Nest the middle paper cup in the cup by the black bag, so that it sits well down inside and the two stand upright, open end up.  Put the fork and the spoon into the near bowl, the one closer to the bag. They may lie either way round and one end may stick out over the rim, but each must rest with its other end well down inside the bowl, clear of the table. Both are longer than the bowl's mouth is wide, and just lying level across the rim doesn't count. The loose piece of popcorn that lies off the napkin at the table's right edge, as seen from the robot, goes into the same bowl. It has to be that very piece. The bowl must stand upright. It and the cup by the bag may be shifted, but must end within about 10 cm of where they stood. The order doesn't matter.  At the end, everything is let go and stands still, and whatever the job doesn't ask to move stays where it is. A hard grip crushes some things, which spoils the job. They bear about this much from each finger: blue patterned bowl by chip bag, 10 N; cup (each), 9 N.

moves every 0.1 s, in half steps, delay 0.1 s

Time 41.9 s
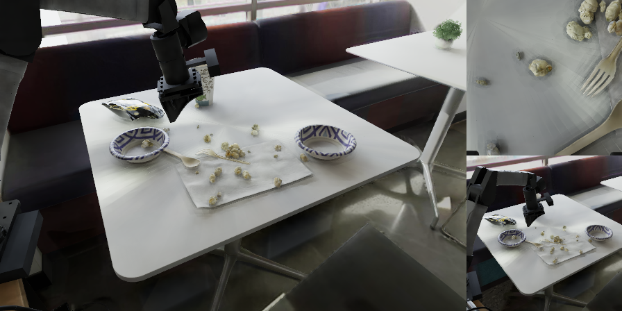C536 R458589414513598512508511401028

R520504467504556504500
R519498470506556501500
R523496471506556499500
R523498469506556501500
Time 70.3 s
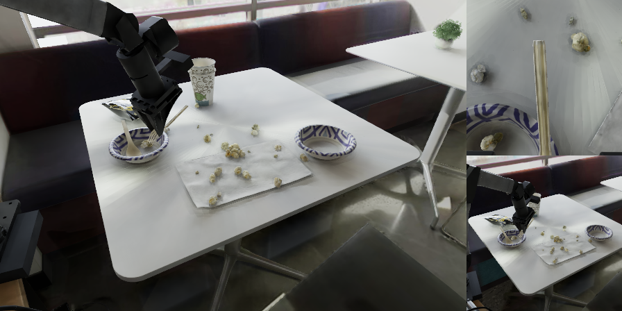C536 R450592402517594529579504439019

R456492501507456493500
R460492501507460493500
R462492502505464493500
R460492501506464495500
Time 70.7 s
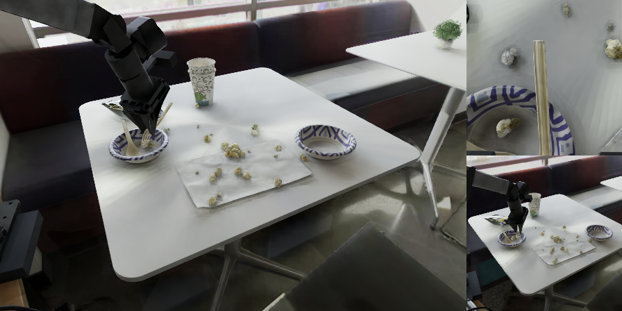C536 R446592402515593533590501456019

R462492502506468495500
R464492500507470495500
R464492500507470495500
R464494500506472497500
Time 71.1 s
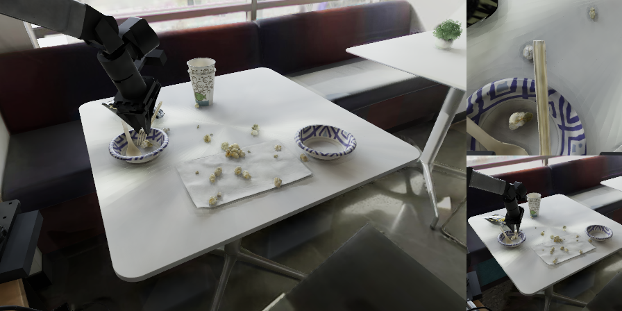C536 R443592402513593535595499469019

R470494501506478497500
R476494501506484499500
R480494500504490500500
R480492500504492502500
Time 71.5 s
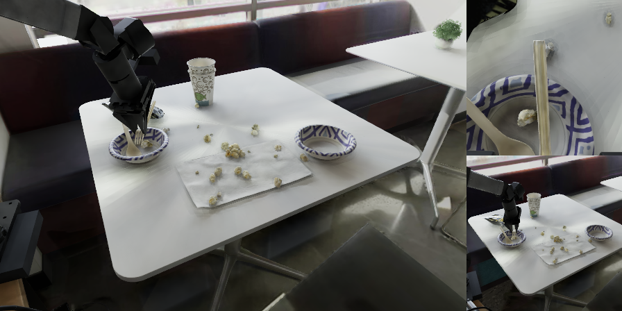C536 R441592402511592537597498476019

R480492500504492502500
R482492500504492502500
R484494498504494502500
R488498497
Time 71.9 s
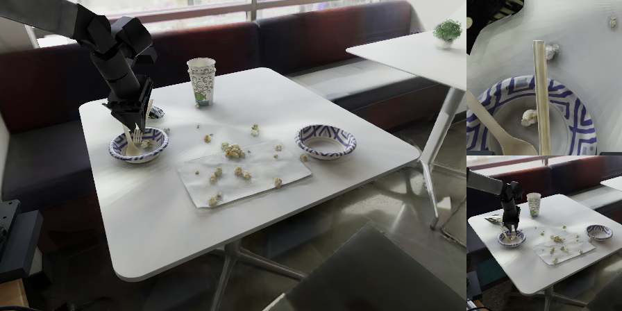C536 R440591402510592538598498478019

R492502499
hold
hold
hold
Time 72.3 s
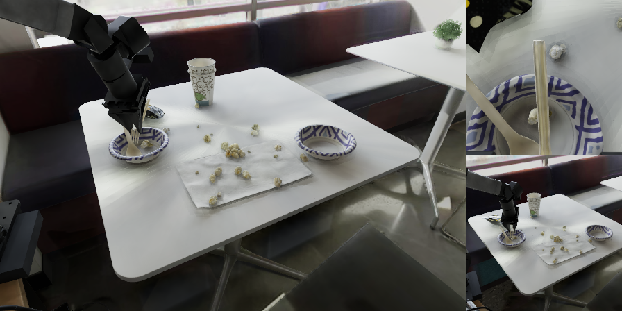C536 R438591402509592539598499480019

hold
R513512509502506500500
R522524518502510500500
R526538519500514502500
R526552513495518507500
R521550506493516509500
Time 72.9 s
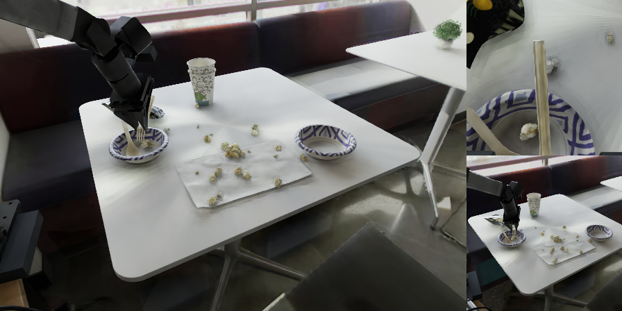C536 R441593406512590543598498478019

R516544500491514509500
R514538498493512507500
R514534498493512505500
R514528496493510505500
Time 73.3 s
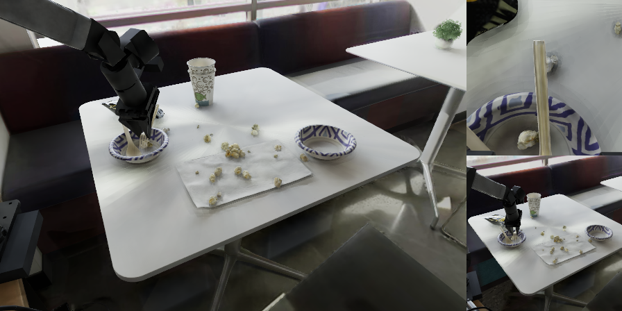C536 R442598407510591541597500475019

R511530493493510505500
R513530492491508505500
R511532491491508505500
R511534491491508505500
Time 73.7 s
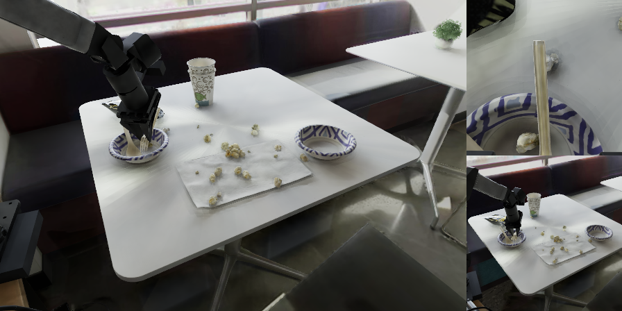C536 R441601407509592539597502475019

R511526493493508505500
R511522493492508503500
R513518492494508503500
R513516494494508503500
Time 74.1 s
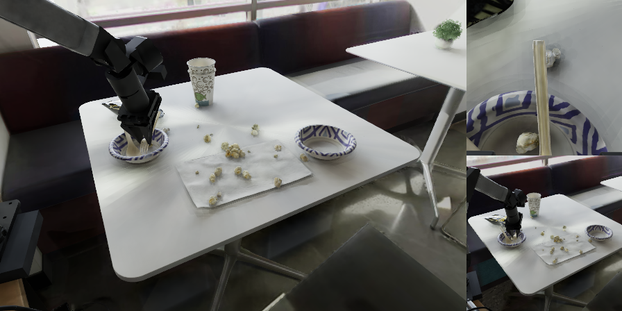C536 R441602407508592538597502475019

R513516494494508503500
R513516494494508503500
R512510497496506500500
R512500501
R511496505
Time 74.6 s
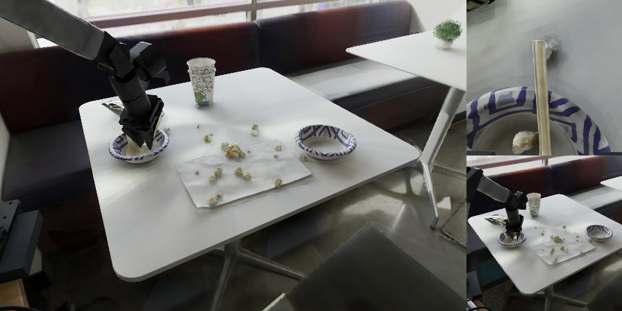C536 R441605405506593535596504473019

R508496503
R504498502
R502498502
hold
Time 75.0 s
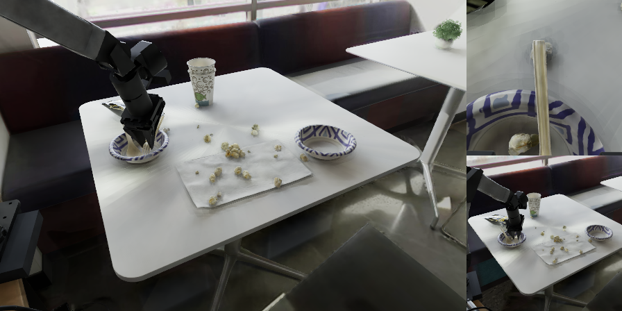C536 R442604406507593535596503472019

R502498502500500500514
R500500500500500500514
R498500498500500500509
R498502498
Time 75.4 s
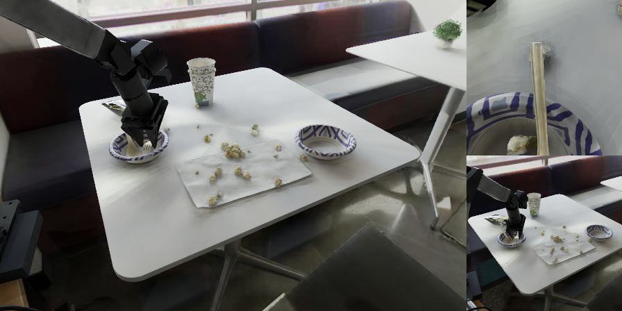C536 R443604406508593536596503472033

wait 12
R498502496
R498502496
R498502496
hold
hold
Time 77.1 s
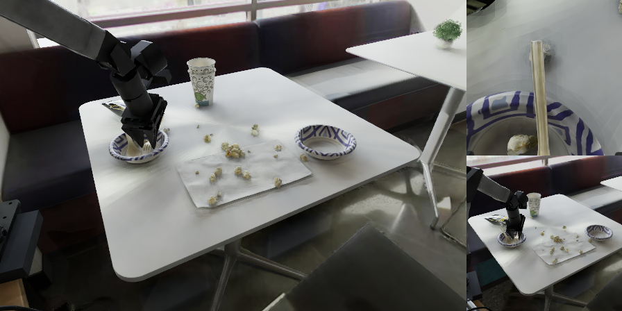C536 R443604406508593535596503471031

hold
R502478504506500495500
R505456507511500493500
R509426511517500486500
R512402515522500481500
R500402500518500486500
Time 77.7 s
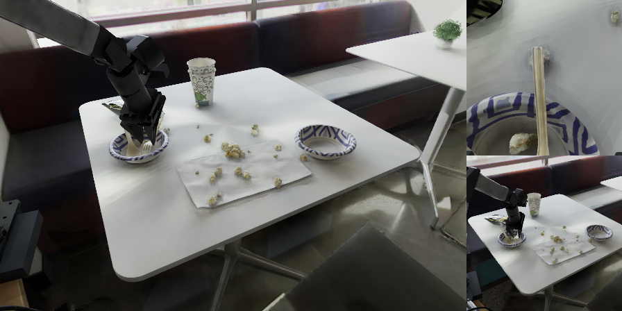C536 R443600407511591539596501472031

R488414485511500491500
R476434471504500498540
R472448467500500500540
R474460469498500502530
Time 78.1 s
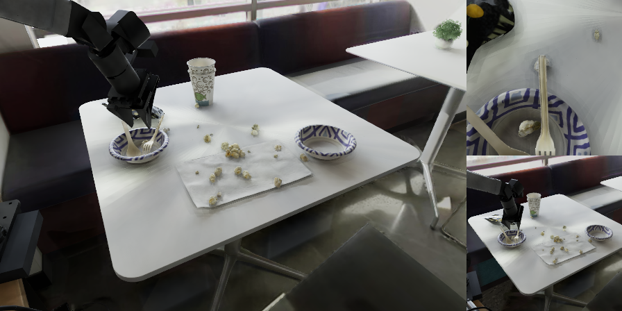C536 R441588404514589543596498472056

R477468472498500502508
R484476482
R486478483498500500500
R486480483
